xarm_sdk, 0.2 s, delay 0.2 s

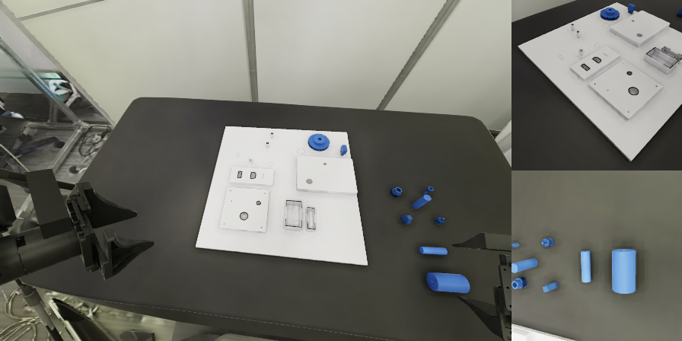R 263 -292 133, 33 -19 -92, -94 2 -34, 74. L 296 262 119, 60 -61 -51, -70 -71 2, 74. Camera 191 13 515, 54 8 -84, 8 -100 -4
right.set_servo_cartesian([263.0, -292.0, 132.6, -159.6, -10.1, -94.7])
right.set_gripper_position(850)
left.set_servo_cartesian([296.4, 262.0, 119.4, 177.9, -59.0, -42.7])
left.set_gripper_position(850)

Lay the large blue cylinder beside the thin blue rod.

right.set_servo_cartesian([269.4, -284.5, 151.8, -156.2, -9.3, -93.9])
left.set_servo_cartesian([296.7, 261.7, 119.6, 177.8, -59.1, -42.6])
